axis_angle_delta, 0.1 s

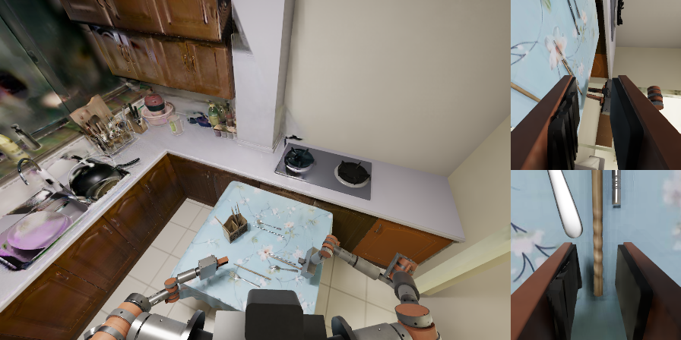R 375 -225 47, 9 22 -97, 93 -38 0, 20. L 360 213 152, 48 -85 -21, 10 -18 98, 17. Camera -71 32 1318, 69 3 -72, 3 -100 0

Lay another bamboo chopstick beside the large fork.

right position: 0.0 0.0 -1.6; rotation: -0.27 0.88 -0.38 0.1; gripper: 1.9
left gripper: 1.6
